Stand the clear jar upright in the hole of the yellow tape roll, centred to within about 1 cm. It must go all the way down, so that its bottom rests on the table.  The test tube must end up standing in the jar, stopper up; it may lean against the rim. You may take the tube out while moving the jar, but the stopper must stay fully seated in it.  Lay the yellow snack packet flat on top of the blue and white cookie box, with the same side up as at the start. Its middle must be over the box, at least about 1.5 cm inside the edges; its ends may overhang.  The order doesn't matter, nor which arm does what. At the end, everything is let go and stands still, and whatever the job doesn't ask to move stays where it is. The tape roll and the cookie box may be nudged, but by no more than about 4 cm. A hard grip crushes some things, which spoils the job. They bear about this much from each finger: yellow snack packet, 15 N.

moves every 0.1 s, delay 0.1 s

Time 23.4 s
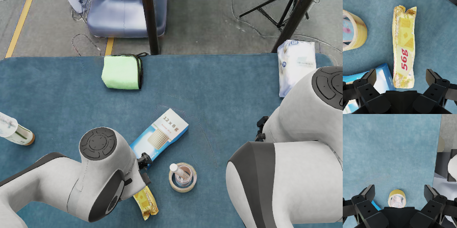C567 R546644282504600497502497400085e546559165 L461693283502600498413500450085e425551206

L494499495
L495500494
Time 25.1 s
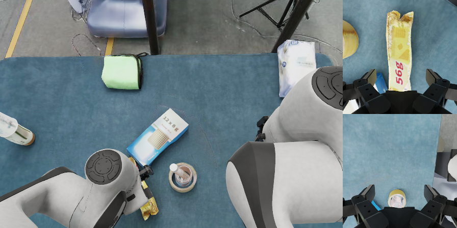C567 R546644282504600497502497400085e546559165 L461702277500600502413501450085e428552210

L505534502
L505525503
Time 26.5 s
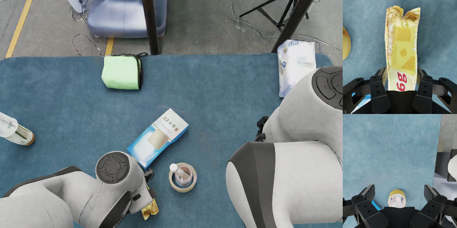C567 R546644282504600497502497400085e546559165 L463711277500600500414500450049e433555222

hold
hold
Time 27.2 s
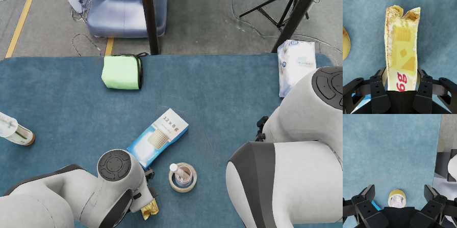C567 R546644282504600497502497400085e546559165 L463710277499600499414498450049e433555221

L500423497
L500435495502500497500
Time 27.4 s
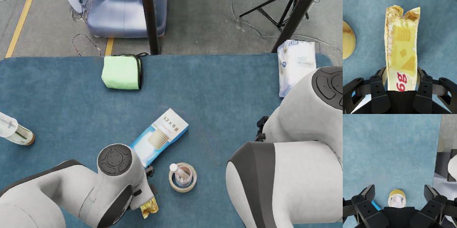C567 R546644282504600497502497400085e546559165 L463704278497600498414497449049e430553215

L499454493502501497500
L498474490502501497500
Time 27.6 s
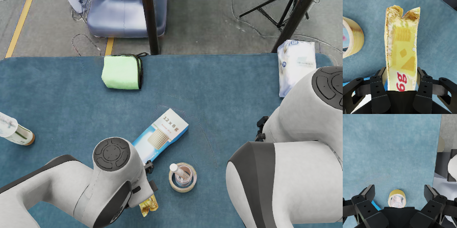C567 R546644282504600497502497400085e546559165 L463697279497600499414497449049e427552208

L497488488
L497495487
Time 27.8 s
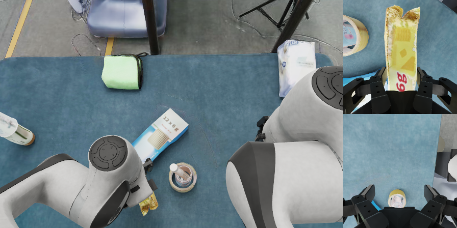C567 R546644282504600497502497400085e546559165 L463692280498600500414498448049e425551202

L498494489
L498493492
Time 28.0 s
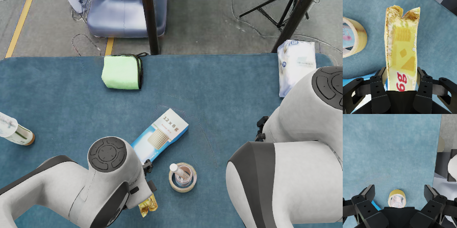C567 R546644282504600497502497400085e546559165 L463692279498600500414498448049e425551202

L499491495
L500491498
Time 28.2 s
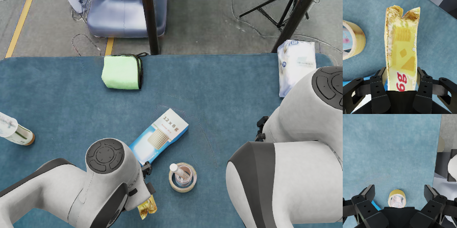C567 R546644282504600497502497400085e546559165 L463692277499600499414499449049e424551201

L500493499
L500496500
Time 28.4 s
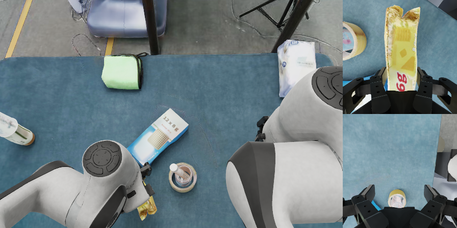C567 R546644282504600497502497400085e546559165 L463691277500600500414500449049e423551199

hold
L499502501
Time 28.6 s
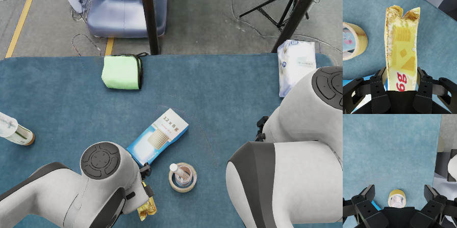C567 R546644282504600497502497400085e546559165 L463690276500600501414501450049e422551197

L499503502
L499503502
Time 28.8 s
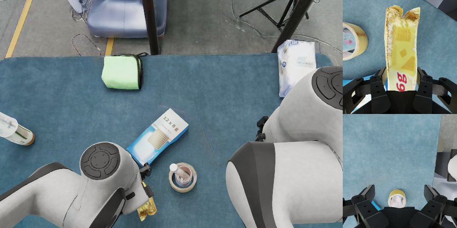C567 R546644282504600497502497400085e546559165 L463690276500600501414501449049e422551197

L500503502
L500503502
L500503502
L500503502
L500503502
L501502502
L501502502
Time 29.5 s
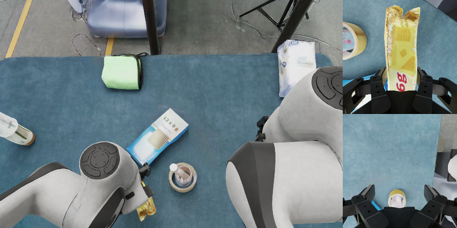C567 R546644282504600497502497400085e546559165 L462690276500600500414500449049e422551197

L502500502
L502499503
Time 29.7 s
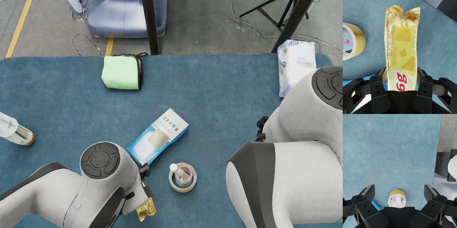C567 R546644282504600497502497400085e546559165 L462690276500600500414500449049e423551197

L502499503
L501499502
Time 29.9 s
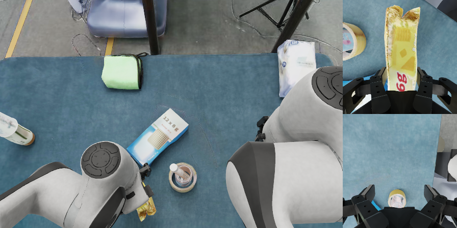C567 R546644282504600497502497400085e546559165 L462690276500600500414500449049e423551198

hold
hold
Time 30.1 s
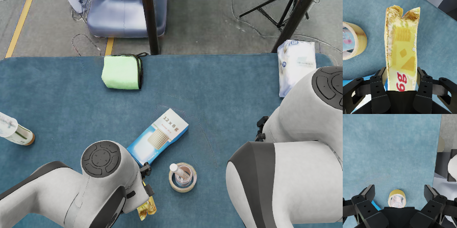C567 R546644282504600497502497400085e546559165 L463690277500600500414500449049e423551198

hold
L499500504500496500500
L497500508500492500500
L495500516500484500500
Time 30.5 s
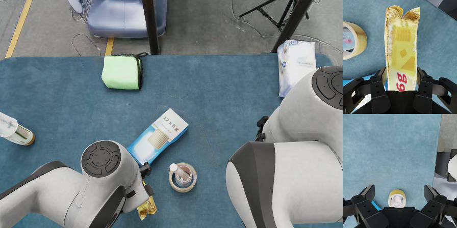C567 R546644282504600497502497400085e546559165 L463690277500600500414500449049e423551198

L494501522500478500500
L493501526499474500500
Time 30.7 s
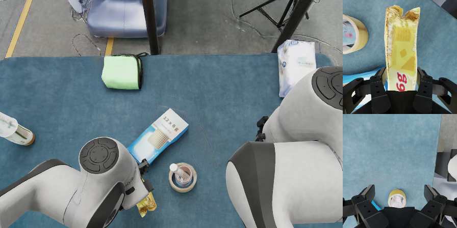C567 R546644282504600497502497400085e546559165 L461690279500600500418500443049e423551199

L493502528499472500500
L493502529499471500500
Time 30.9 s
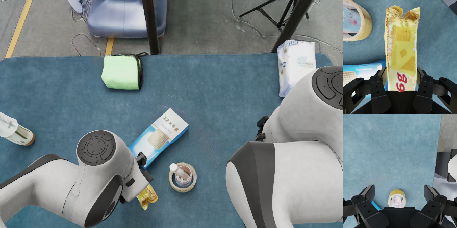C567 R546644282504600497502497400085e546559165 L460690283500600501426501433049e424551202

L493502528499470501500
L494501528499470501500
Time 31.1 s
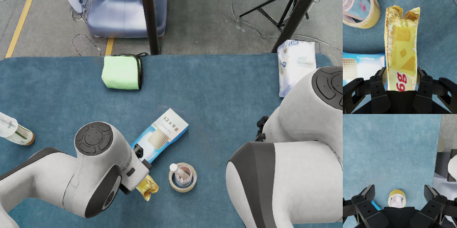C567 R546644282504600497502497400085e546559165 L459690287501600501433501426049e425551204

L495501527499470501500
L497500526499470501500
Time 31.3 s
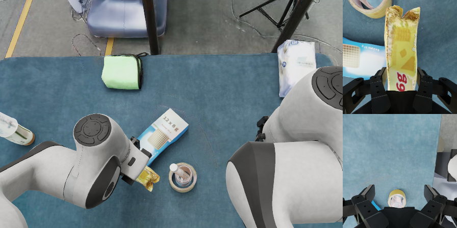C567 R546644282504600497502497400085e546559165 L458690292501600501448501415049e426552208

L499500525499471501500
L502500524499471501500
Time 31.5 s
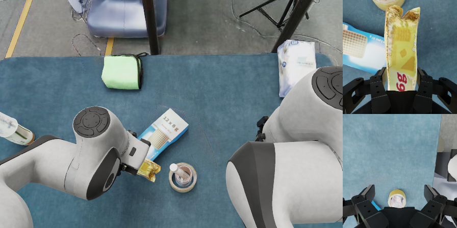C567 R546644282504600497502497400085e546559165 L457690296501600501461501408049e427552212

L504500523499471501500
L508500522499471502500
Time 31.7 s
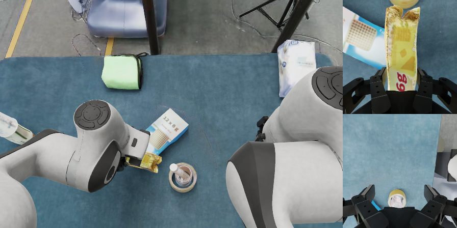C567 R546644282504600497502497400085e546559165 L457690299502600501471501404049e427552214

L510499521499471502500
L513499520499471502500
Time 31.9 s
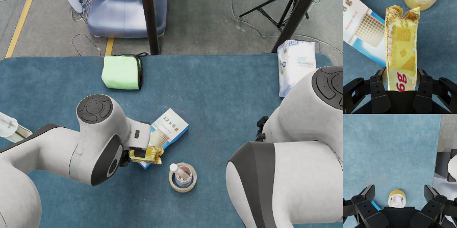C567 R546644282504600497502497400085e546559165 L458691302502600501485501401049e428553217

L514499519499471502500
L517499518499471502500
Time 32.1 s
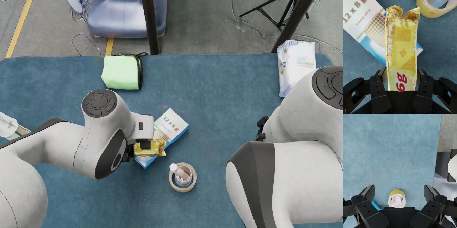C567 R546644282504600497502497400085e546559165 L461691306502600500504500400049e429554220

L520498517499471502500
L522498517499471503500
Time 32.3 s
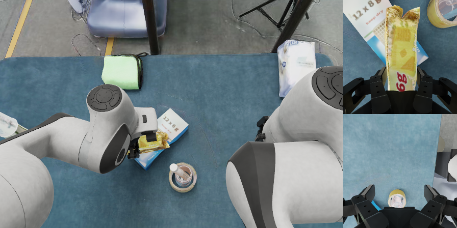C567 R546644282504600497502497400085e546559165 L464691308503600500519500402049e430555222

L524498516499471503500
L525498516500472503500
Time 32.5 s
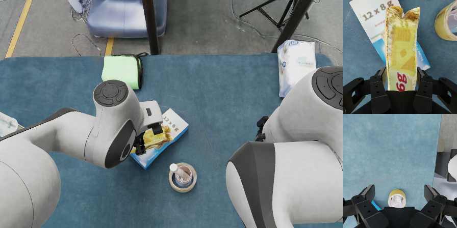C567 R546644282504600497502497400085e546559165 L466691310503600500529499404049e431556224

L526498516500472503500
L523500515500474503500
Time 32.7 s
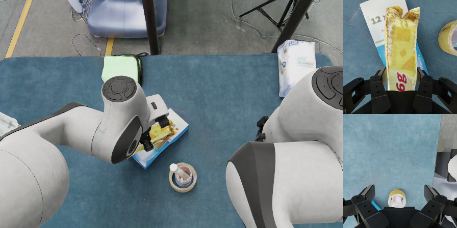C567 R546644282504600497502497400085e546559165 L471691313503600500546499411049e433557227

L521502514500476503500
L515510511500481503500
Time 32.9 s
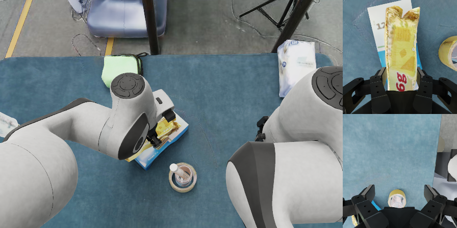C567 R546644282504600497502497400085e546559165 L475691315503600500557498418049e434558229

L510518509500485503500
L505521506500490503500
